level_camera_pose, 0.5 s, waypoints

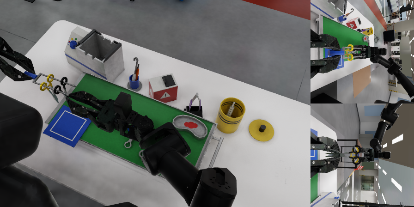R -256 817 557, -90 -2 43, 43 -1 90, 10. L -373 774 612, 82 42 -39, -43 1 -90, 14. Camera 1007, 0 83 55, 100 0 0
R436704389410498543543499590010 L407694403582542461457501410014

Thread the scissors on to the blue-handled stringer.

R428707393409499542542498591026 L407693403582542461457501410000
